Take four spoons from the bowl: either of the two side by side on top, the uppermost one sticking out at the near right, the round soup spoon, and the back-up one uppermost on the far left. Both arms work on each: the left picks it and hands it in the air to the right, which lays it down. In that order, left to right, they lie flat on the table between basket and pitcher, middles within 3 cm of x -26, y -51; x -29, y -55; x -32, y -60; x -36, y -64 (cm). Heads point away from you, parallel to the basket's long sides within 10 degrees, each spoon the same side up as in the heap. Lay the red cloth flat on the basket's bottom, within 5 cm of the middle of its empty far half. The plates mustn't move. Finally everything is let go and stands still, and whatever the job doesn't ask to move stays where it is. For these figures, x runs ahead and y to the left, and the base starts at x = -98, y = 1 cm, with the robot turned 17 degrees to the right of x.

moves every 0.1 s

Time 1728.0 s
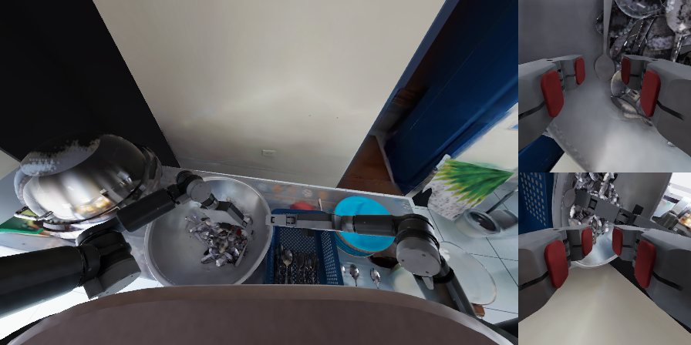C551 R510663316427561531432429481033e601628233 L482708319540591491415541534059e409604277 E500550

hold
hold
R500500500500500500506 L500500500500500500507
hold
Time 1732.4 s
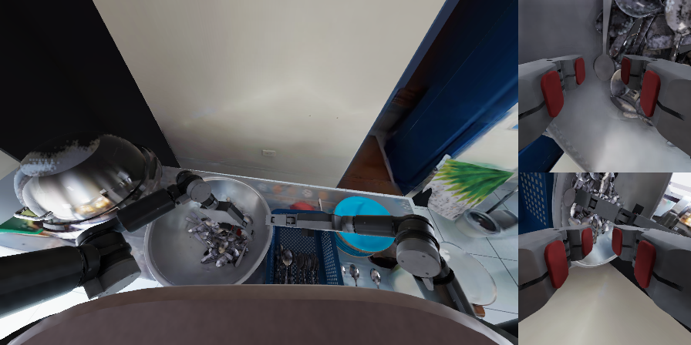C551 R510663316428561532432429481034e601628233 L482708319540591491415541534058e409604277 E500550

hold
hold
R500500500500500500506 L500500500500500500506
hold
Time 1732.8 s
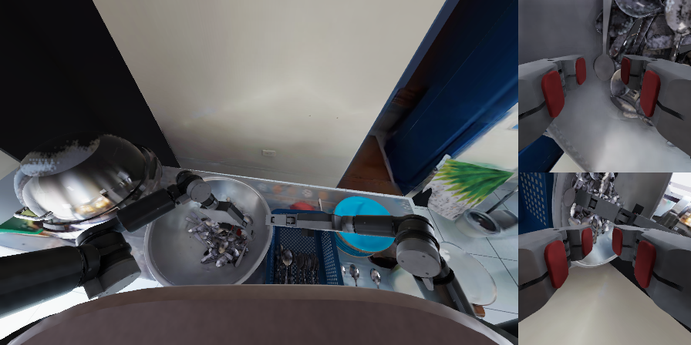C551 R510663316428561532432429481032e601628233 L482708319540591491415541534055e409604277 E500550

hold
L500500500500500500506
R501500500500500500505
hold
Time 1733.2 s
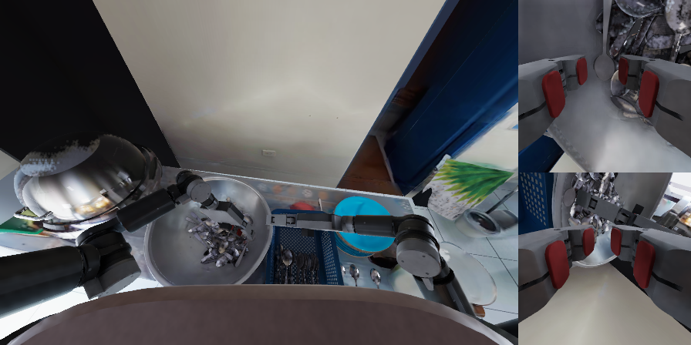C551 R510663316428561532432429481029e601628233 L482708319540591491415541534056e409604277 E500550

L500500500500500500506
R500501500500500500506
hold
L500500500500500500507
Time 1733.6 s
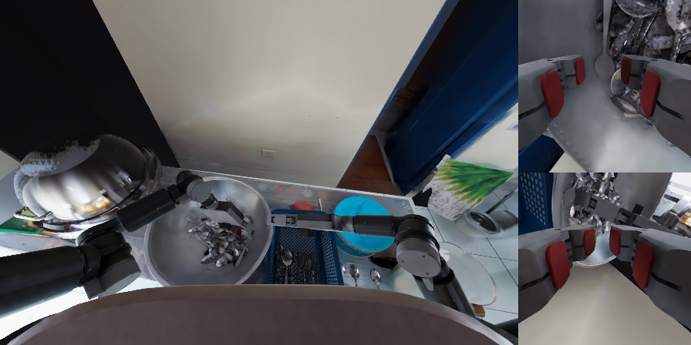C551 R510663316428561532432429481031e601628232 L482708319540591491415541534058e409604277 E500550

R500500500500500500507
hold
L500500500500500500508
R500500500500500500506
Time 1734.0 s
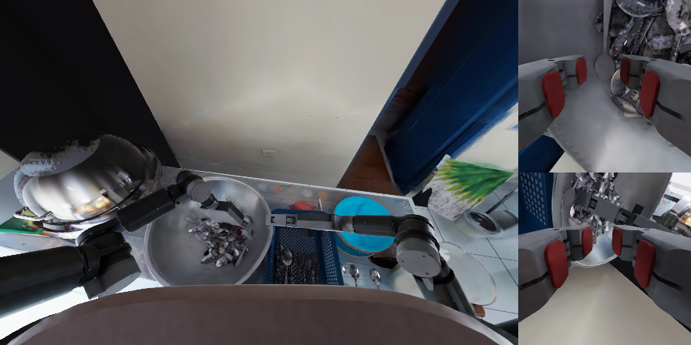C551 R510663316428561532432429481034e601628232 L482708319540591491415541534056e409604277 E500550

hold
L500501500500500500507
hold
hold
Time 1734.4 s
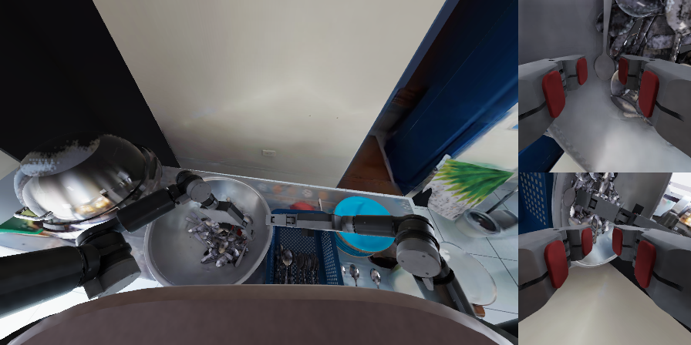C551 R510663316428561532432429481032e601628232 L482708319540591491415541534055e409604277 E500550

L500500500500500500508
hold
hold
L500500500500500500507
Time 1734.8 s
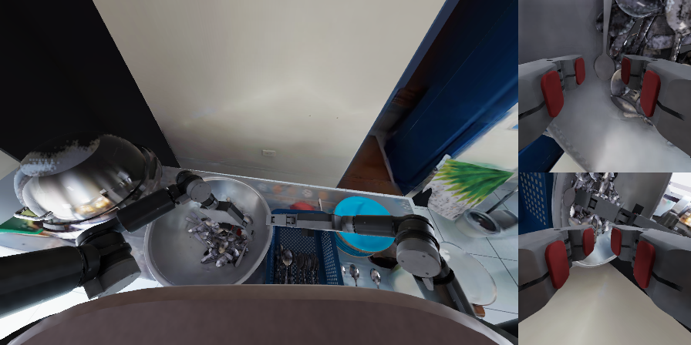C551 R510663316428561532432429481030e601628232 L482708319540591491415541534057e409604277 E500550

hold
hold
L501500500500500500508
hold
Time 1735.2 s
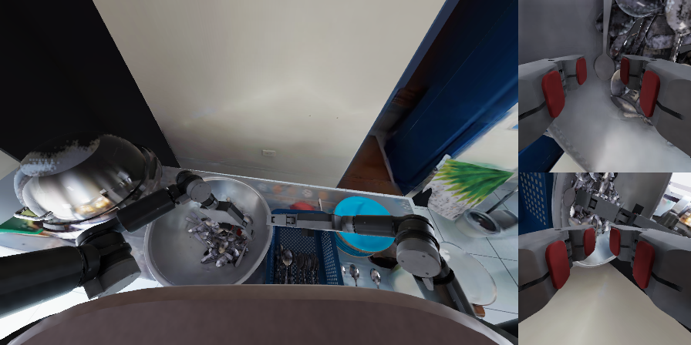C551 R510663316428561532432429481031e601628232 L482708319540591491415541534055e409604277 E500550

R500500500500500500507
L500500500500500500506
hold
R500500500500500500505
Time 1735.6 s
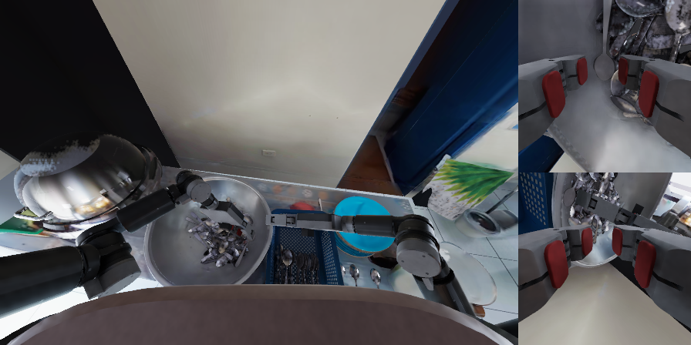C551 R510663316428561532432429481034e601628232 L482708319540591491415541534055e409604277 E500550

L500500500500500500507
hold
hold
L500500500500500500506
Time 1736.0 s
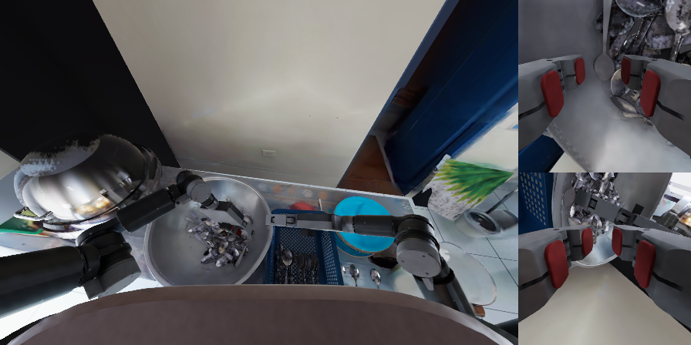C551 R510663316428561532432429481031e601628232 L482708319540591491415541534057e409604277 E500550

hold
hold
R500500500500500500505 L500500500500500500505
hold
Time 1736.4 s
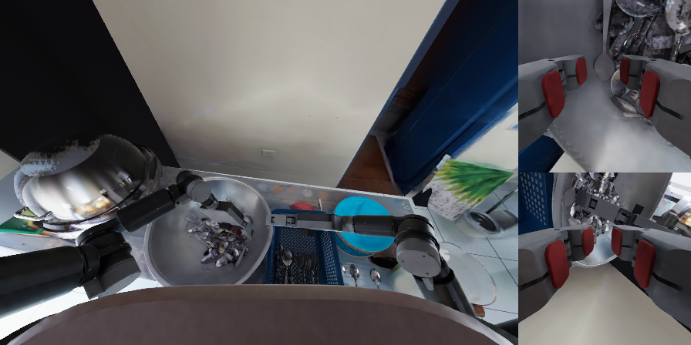C551 R510663316428561532432429481029e601628232 L482708319540591491415541534053e409604277 E500550

hold
R500501500500500500507 L500500500500500500509
hold
hold
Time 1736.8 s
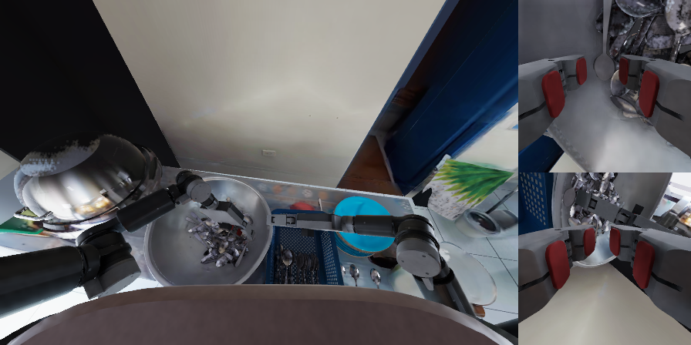C551 R510663316428561532432429481027e601628232 L482708319540591491415541534053e409604277 E500550

R500500500500500500507 L500501500500500500506
hold
hold
R500500500500500500506 L500500500500500500507
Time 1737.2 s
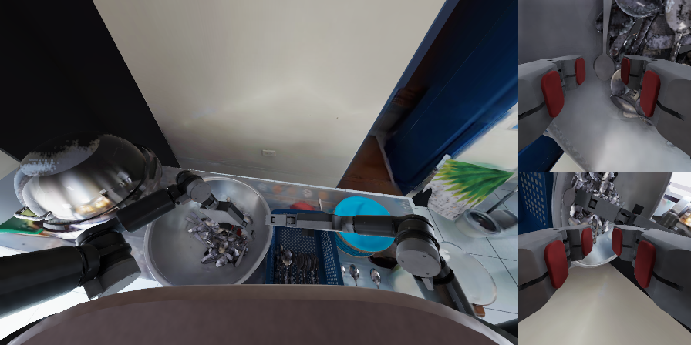C551 R510663316428561532432429481034e601628232 L482708319540591491415541534059e409604277 E500550

hold
hold
L500500500500500500505
hold
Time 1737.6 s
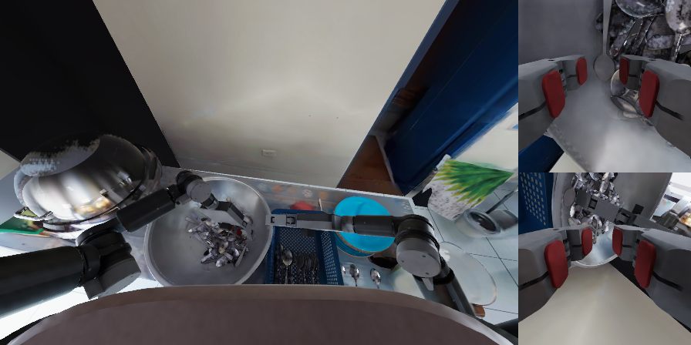C551 R510663316428561532432429481032e601628232 L482708319540591491415541534054e409604277 E500550

hold
L500500500500500500506
R500500500500500500505
L500502495502501505468
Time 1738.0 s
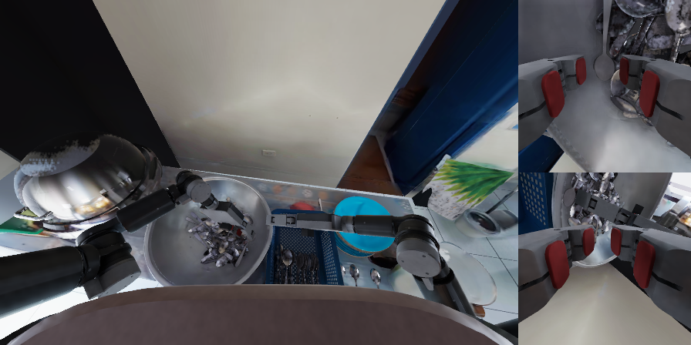C551 R510663316428561532432429481030e601628233 L481709319539592492414539534042e410605277 E500550

L500503491503502509470
R500500500500500500505 L502502492502502506495
L501501494502501505500
L500502493502501507505
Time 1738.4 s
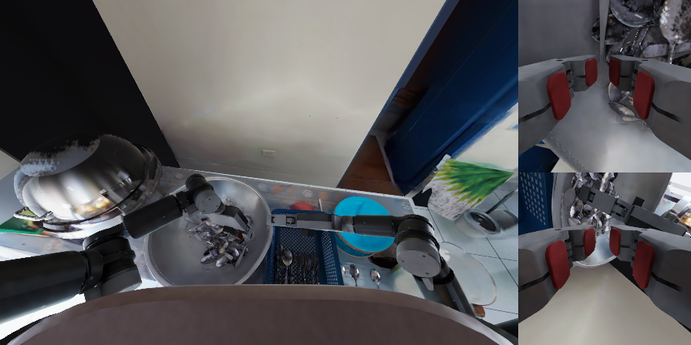C551 R510663316428561532432429481031e601628232 L481710315529596494412529537022e413606275 E500550

R500500500500500500507 L502503492502502507500
L501502494502501506500
L501502494502501506500
R500500500500500500506 L501502494502501505500
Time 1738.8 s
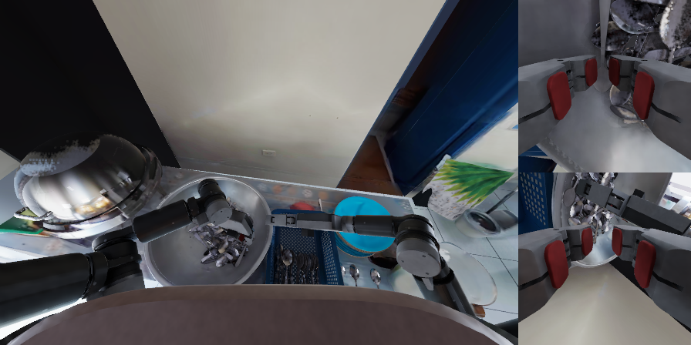C551 R510663316428561532432429481034e601628232 L482710313521598496410520539024e418605274 E500550

L501501495502501504500
L500501496501501503500
L501501497501501503505e512501494
L500502497501500503500e513501493
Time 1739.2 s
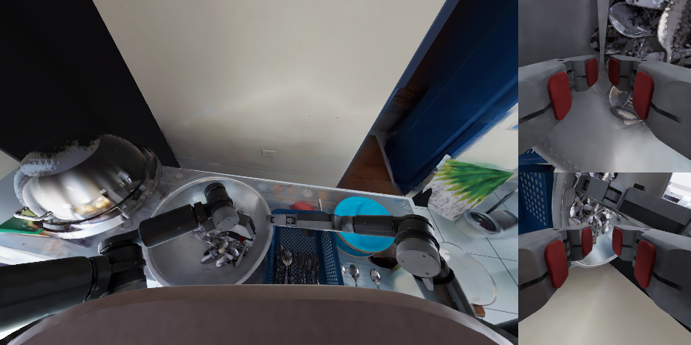C551 R510663316428561531432429481032e601628232 L482711312515599499410514541021e422605272 E500550

L502502495500500503500
L501502496501501503500
L501502497
hold
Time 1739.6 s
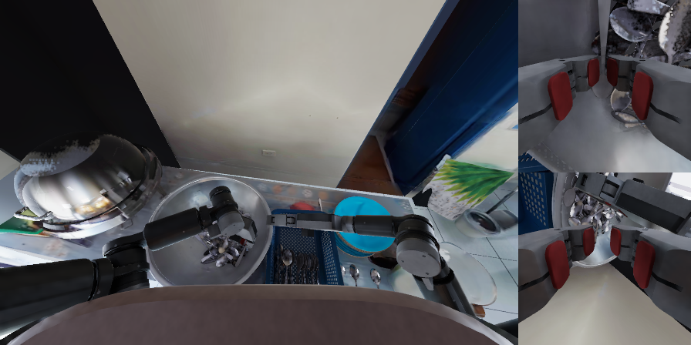C551 R510663316428561531432429481030e601628232 L482712310511599499410511541019e425605271 E500550

L500501500
L500502500500500501505
L500502499e506500496
L500502500e504502496
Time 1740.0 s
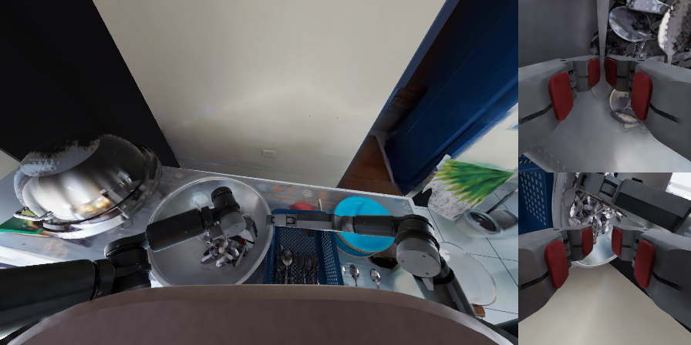C551 R510663316428561531432429481034e601628232 L482712310510599500409509541021e426605270 E500550

L501503499
L500503500
L500503500
R500500500500500500507 L500503500
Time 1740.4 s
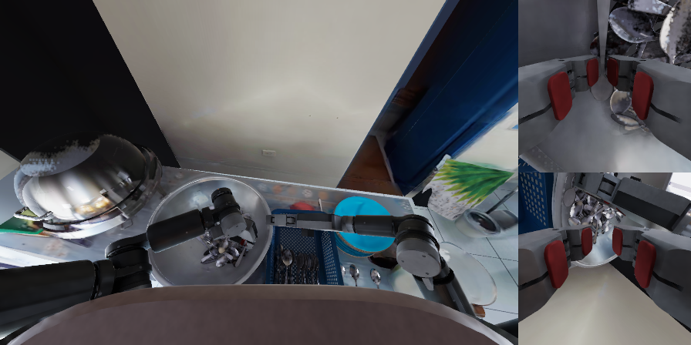C551 R510663316428561531432429481034e601628232 L482714310510599499409510541022e427605270 E500550

L500503500
L500502500
R500500500500500500505
hold
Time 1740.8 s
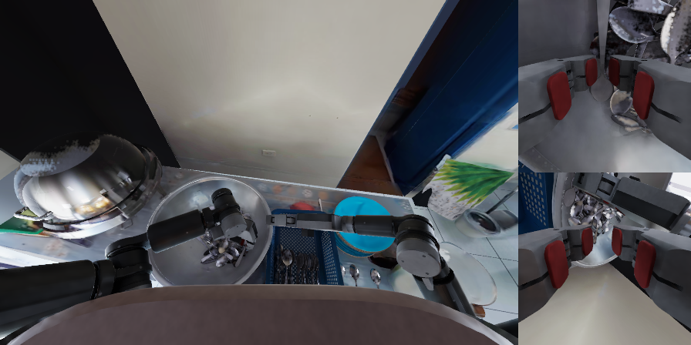C551 R510663316428561531432429481030e601628232 L482714310510599499409510541023e427605270 E500550

hold
R500500500500500500505
hold
hold
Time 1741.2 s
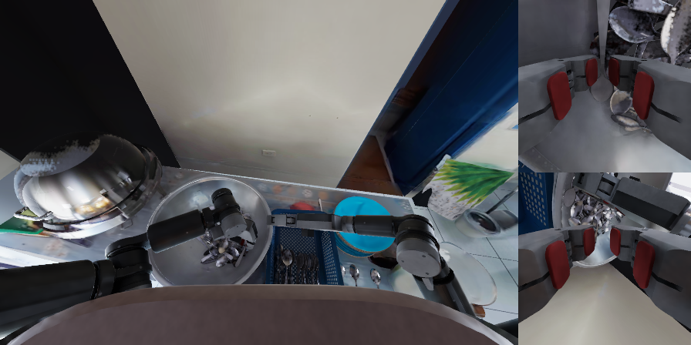C551 R510663316428561531432429481030e601628232 L482714310510599499409510541021e427605270 E500550

hold
hold
hold
hold
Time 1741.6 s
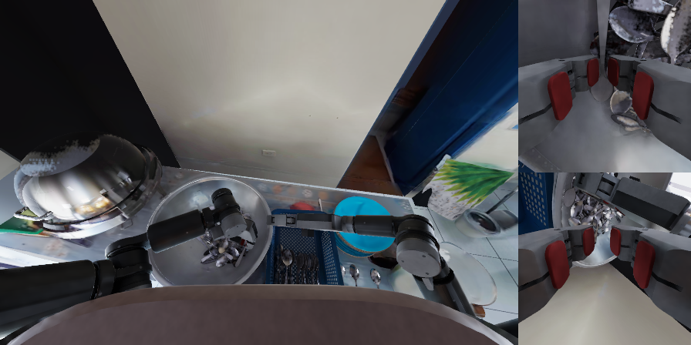C551 R510663316428561531432429481031e601628232 L482714310510599499409510541020e427605270 E500550

R500500500500500500506
L500500500500500500505
hold
R500501500500500500507
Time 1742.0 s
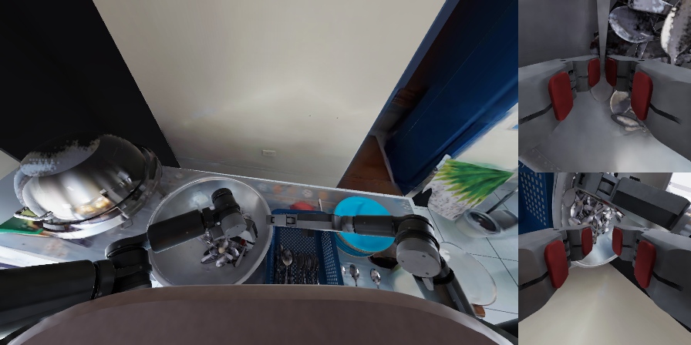C551 R510663316428561531432429481034e601628233 L482714310510599499409510541020e427605270 E500550

hold
hold
R500500500500500500505
hold
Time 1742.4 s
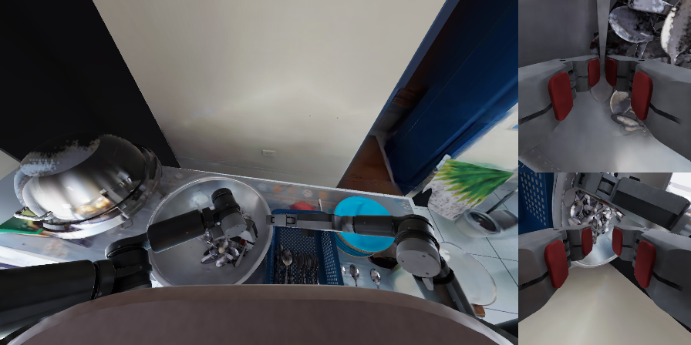C551 R510663316428561531432429481031e601628233 L482714310510599499409510541021e427605270 E500550

hold
hold
hold
hold
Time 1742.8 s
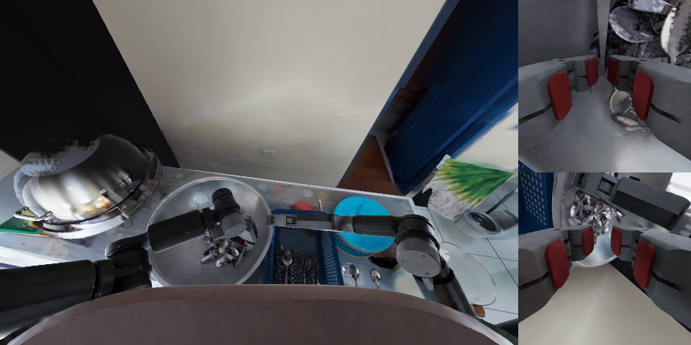C551 R510663316428561531432429481029e601628233 L482714310510599499409510541022e427605270 E500550

hold
R500500500500500500506
hold
L500500500500500500505
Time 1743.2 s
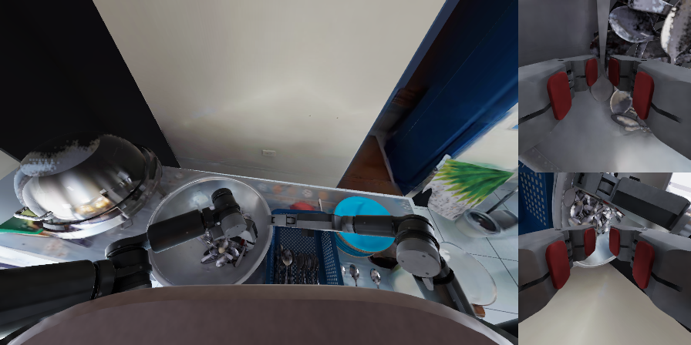C551 R510663316428561531432429481030e601628233 L482714310510599499409510541023e427605270 E500550

R500500500500500500506
hold
hold
R500500500500500500505
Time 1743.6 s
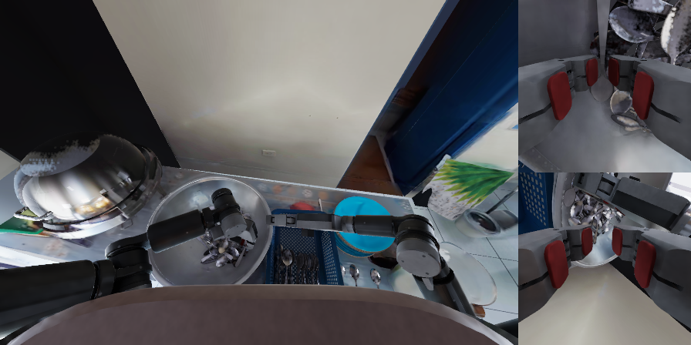C551 R510663316428561531432429481034e601628233 L482714310510599499409510541023e427605270 E500550

hold
hold
hold
hold
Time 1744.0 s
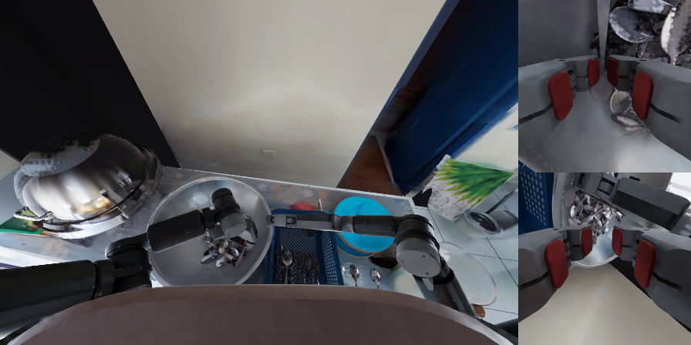C551 R510663316428561531432429481032e601628233 L482714310510599499409510541019e427605270 E500550

hold
L500501500500500500505
R500500500500500500505
hold
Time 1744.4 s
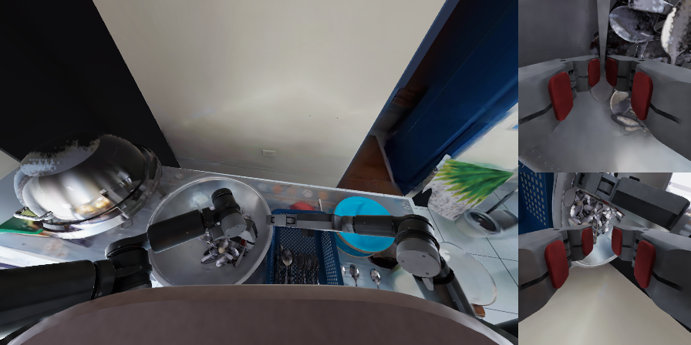C551 R510663316428561531432429481030e601628233 L482714310510599499409510541019e427605270 E500550

hold
R500500500500500500506
hold
hold
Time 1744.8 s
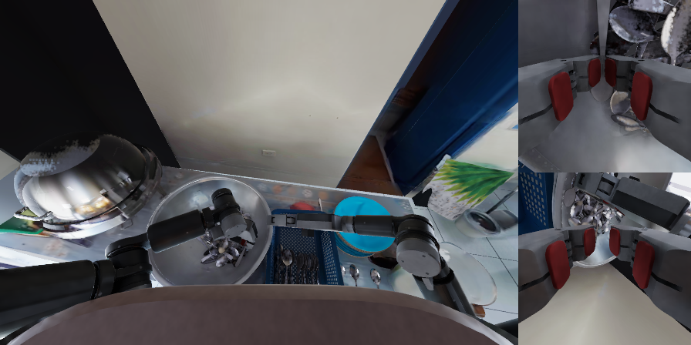C551 R510663316428561531432429481030e601628233 L482714310510599499409510541020e427605270 E500550

R500500500500500500505 L501500500500500500505
hold
hold
hold
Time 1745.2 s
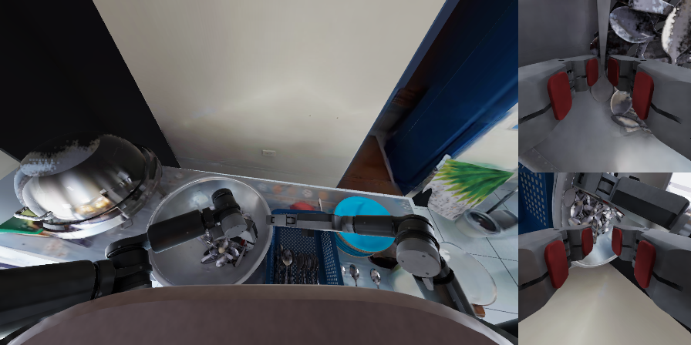C551 R510663316428561531432429481034e601628233 L482714310510599499409510541022e427605270 E500550

hold
hold
hold
hold
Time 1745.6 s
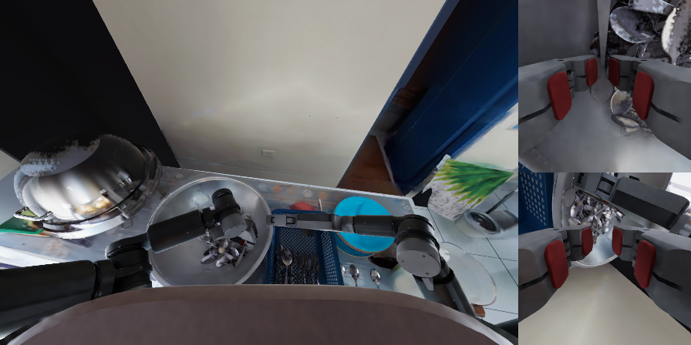C551 R510663316428561531432429481032e601628233 L482714310510599499409510541022e427605270 E500550

hold
hold
R500500500500500500506 L500500500500500500506
hold
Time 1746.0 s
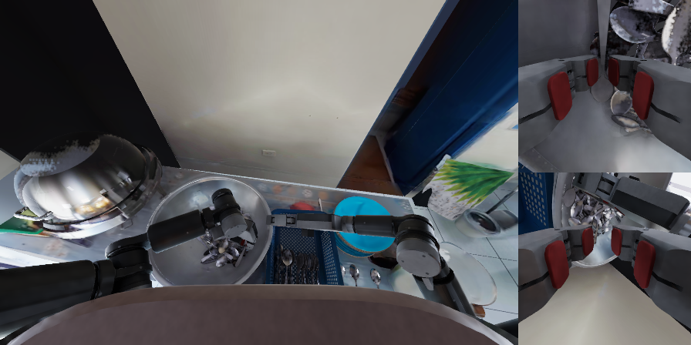C551 R510663316428561531432429481032e601628233 L482714310510599499409510541022e427605270 E500550

hold
R500500500500500500506
hold
hold
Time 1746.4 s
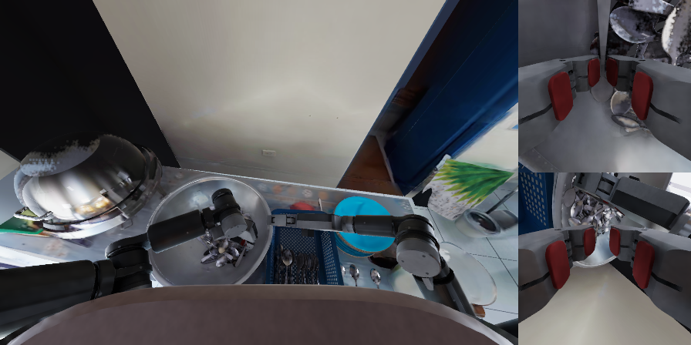C551 R510663316428561531432429481031e601628233 L482714310510599499409510541019e427605270 E500550

R501500500500500500506
R501500500 L500500500500500500507
hold
R500501500500500500506
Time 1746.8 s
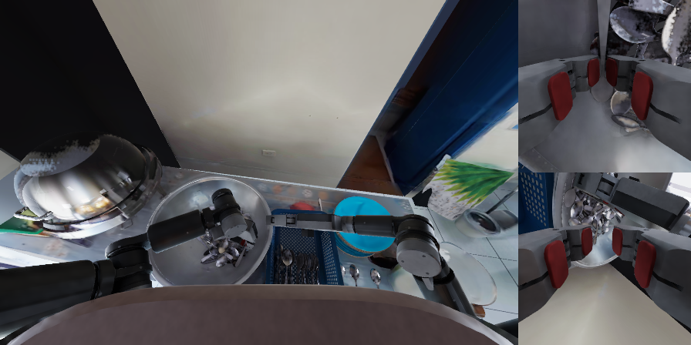C551 R510663316428562531432429481035e601628233 L482714310510599499409510541023e427605270 E500550

L499500500500499500505
L500501500
L500502500
L500502500
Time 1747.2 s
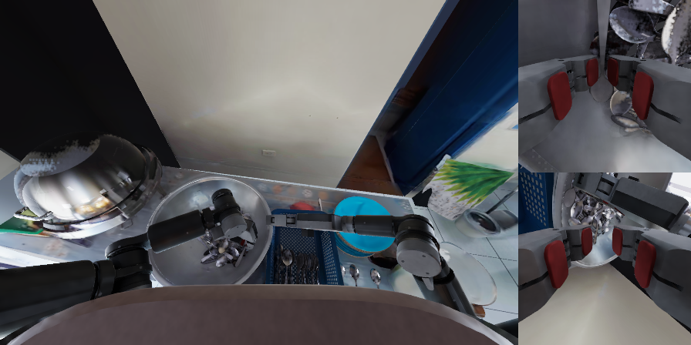C551 R510663316428561531432429481035e601628233 L482715310510599499409510541021e427605270 E500550

L500502500
L500502500
L500503499
L500503499500500500505
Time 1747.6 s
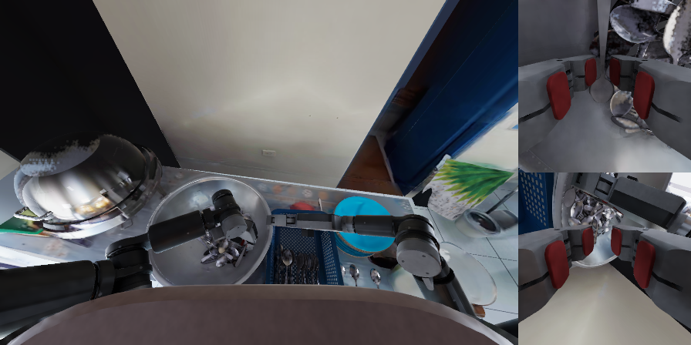C551 R510663316428561531432429481029e601628233 L482716310510599499409510541025e427605270 E500550

L500502500
R500500500500500500505 L500502500
L500503500
L500502500
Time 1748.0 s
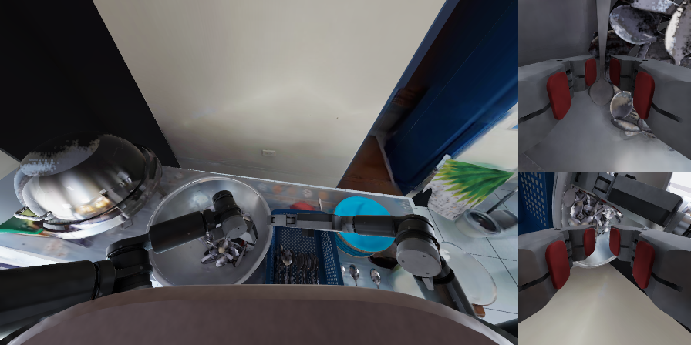C551 R510663316428561531432429481030e601628233 L482717310510599499409510541024e427605270 E500550

R500500500500500500505 L500502500
L500502500
L500502499499500500505
L501502499
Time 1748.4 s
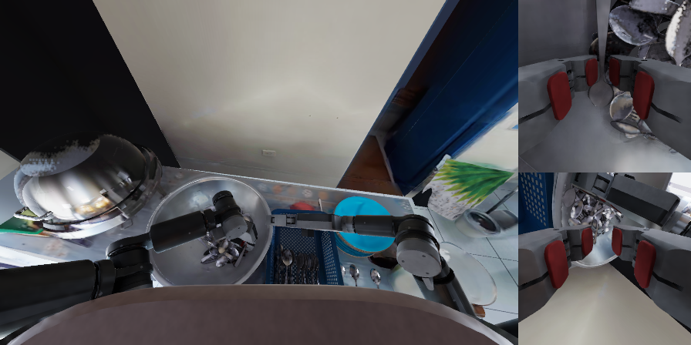C551 R510663316428561531432429481034e601628233 L481718310510599499409510541022e428605270 E500550

L501502500
L500503500500500500506
L500503500
L500502500
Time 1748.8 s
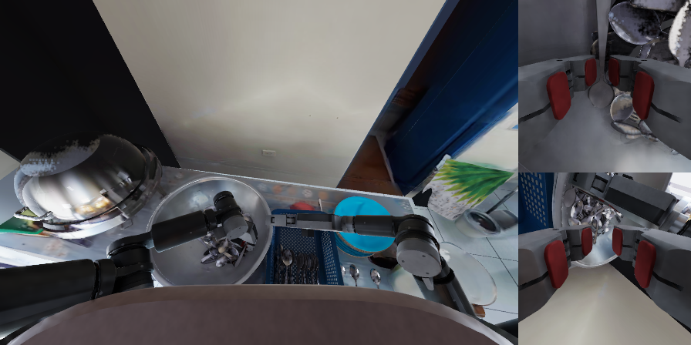C551 R510663316428561531432429481035e601628233 L482719310510599499409510541024e428604270 E500550

L500502500
L500503499
L500503499
L500502500
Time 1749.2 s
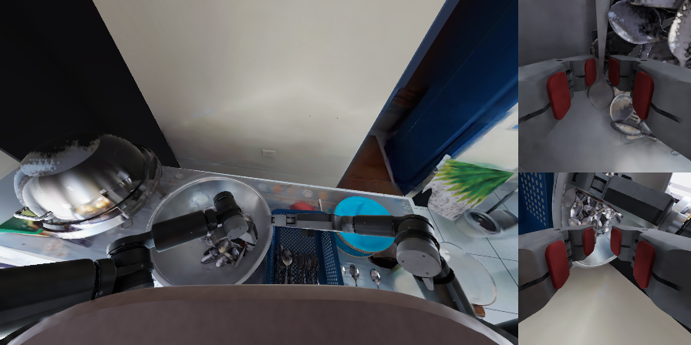C551 R510663316428561531432429481030e601628233 L482719310510599499409510541024e428604271 E500550

L500502500
L500503500
L500503500
L500502499e499504497
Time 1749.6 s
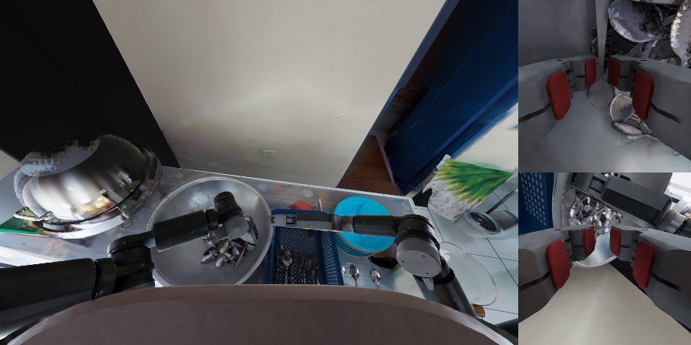C551 R510663316428561531432429481031e601628233 L482720311510599499409510541024e429603271 E500550

R500500500500500500507 L500502499e499504497
L500500500
L500500500
R500500501500500500505 L500500499
